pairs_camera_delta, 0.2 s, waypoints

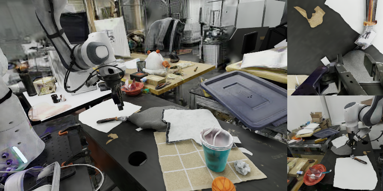R -110 53 789, 25 91 32, -3 -32 95, 41. Camera 480, -9 -90 -43

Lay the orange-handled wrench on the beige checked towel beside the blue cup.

position x=-48 y=-10 z=+28 rotation rx=+4.1 ry=-12.1 rz=+4.0 grip=+1
